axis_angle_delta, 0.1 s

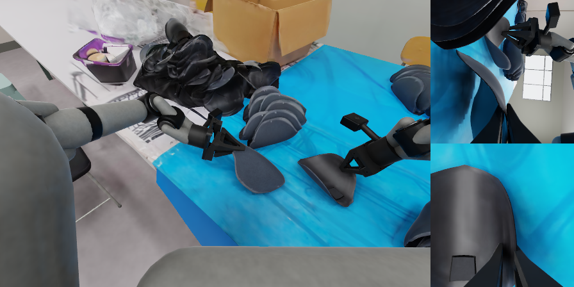R 404 -279 40, 29 27 -92, 48 -87 -10, 9. L 433 -5 78, -22 -96 -17, -4 -16 99, 4. Base. Camera 64 59 483, 69 0 -72, 1 -100 0

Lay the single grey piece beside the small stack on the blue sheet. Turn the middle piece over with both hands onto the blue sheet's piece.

right position: 0.0 0.0 0.9; rotation: -0.24 0.88 -0.41 0.1; gripper: 0.0
left position: -0.7 -0.1 0.2; rotation: 0.05 0.04 -1.00 0.9; gripper: 0.0
base: 0.0 0.0 0.0
